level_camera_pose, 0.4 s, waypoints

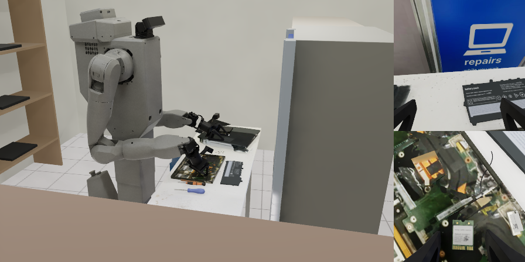R 32 865 1746, 35 86 36, 65 5 -75, 46. L 153 749 1959, 87 37 -33, -35 -2 -94, 89. Camera 887, 0 34 94, 100 0 0
R508716686535586536565505425046 L538687740587537467465498406089

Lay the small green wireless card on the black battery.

R508717687535586536565505425008 L539687740
